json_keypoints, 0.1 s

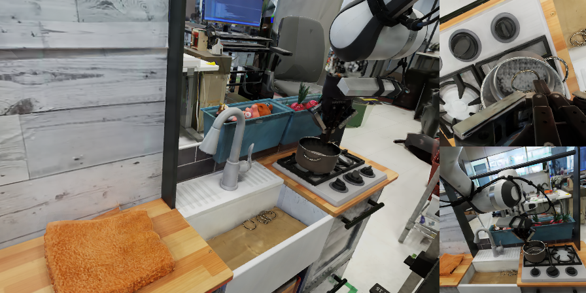R 676 -259 247, 0 -7 -100, 35 93 -6, 2. Camera 314 394 519, 69 -57 -44, -58 -80 13
{"arm": {"points": [675.3, -250.9, 366.7, 671.8, -269.0, 247.6, 679.5, -248.4, 246.3]}}

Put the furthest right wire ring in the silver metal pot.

{"arm": {"points": [687.0, -273.1, 342.4, 683.7, -282.7, 222.4, 690.6, -263.9, 222.4]}}
